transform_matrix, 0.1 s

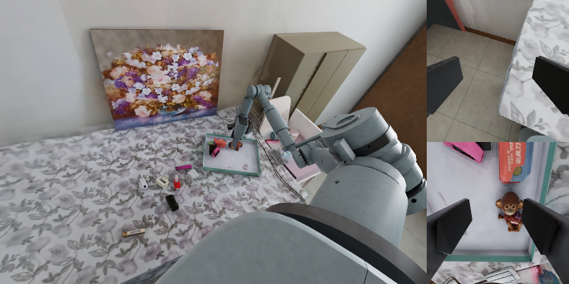R 438 -735 83, 0 5 -100, 62 -79 -4, 63. L 526 399 109, 69 0 -73, 0 -100 0, 88. Base. Head -48 52. Camera 106 -43 862, 37 -56 -74, -72 -67 15
right matrix: 0.787 0.617 -0.005 0.438 0.617 -0.785 0.049 -0.735 0.027 -0.041 -0.999 0.083; gripper: 0.063
left matrix: 0.727 -0.002 0.686 0.526 -0.004 -1.000 0.001 0.399 0.686 -0.004 -0.727 0.109; gripper: 0.088
base: 0.000 0.000 0.000
head: -0.837 0.906

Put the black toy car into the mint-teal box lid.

right matrix: 0.842 0.539 -0.005 0.436 0.539 -0.841 0.047 -0.683 0.021 -0.043 -0.999 0.089; gripper: 0.062
left matrix: 0.727 -0.002 0.687 0.526 -0.003 -1.000 0.001 0.399 0.687 -0.003 -0.727 0.109; gripper: 0.087
head: -0.836 0.906
